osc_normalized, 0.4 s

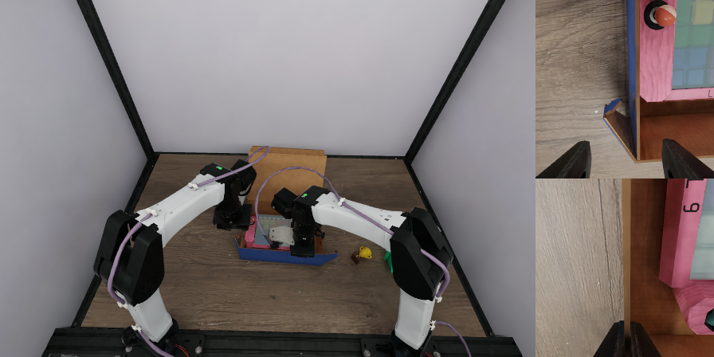R 243 -54 74, -2 -1 -100, 100 -6 -1, 3. L 295 137 124, 9 -8 -99, -7 -99 7, 39. Camera -130 48 804, 68 0 -73, 2 -100 1

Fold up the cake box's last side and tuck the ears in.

[0.000, 0.000, 0.002, 0.000, 0.000, 0.000, 1.00, 0.006, -0.075, -0.011, 0.035, 0.047, 0.006, -0.67]
